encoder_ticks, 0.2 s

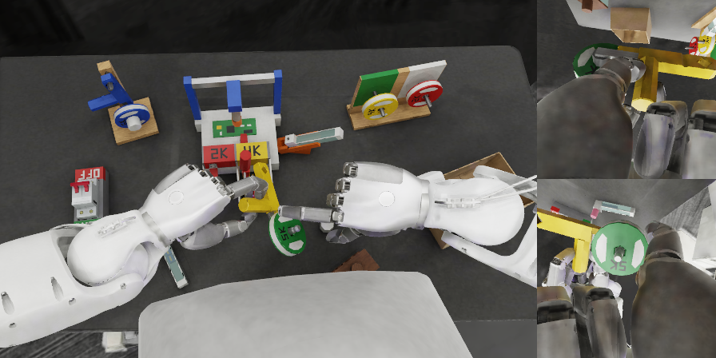R joints 92 -65 -27 114 -126 -28 21, 347 -42 214, 18 59 -79, -26 -74 -62, 84, tips -51 -46 202, -51 -144 200, -16 -72 106, 1 -77 95, 21 -84 84. L joints 70 -61 -19 114 -106 -36 -3, 372 43 197, 22 -69 -69, 79 -29 54, 17, tips -42 82 195, -41 109 195, -17 71 106, 1 78 96, 18 81 87. Camera 158 26 840, 37 0 -93, -1 -100 0
3096,1311,1742,3340,614,1726,2282,84,-51,-46,202,-51,-144,200,-16,-72,106,1,-77,95,21,-84,84,2846,1350,1834,3344,847,1641,2008,17,-42,82,195,-41,109,195,-17,71,106,1,78,96,18,81,87

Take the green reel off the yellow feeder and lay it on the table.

3089,1324,1742,3340,595,1710,2271,87,-51,-47,202,-51,-144,200,-16,-72,106,1,-77,95,21,-84,84,2846,1350,1834,3344,847,1641,2008,0,-42,81,195,-41,109,195,-17,71,106,1,78,96,18,81,87
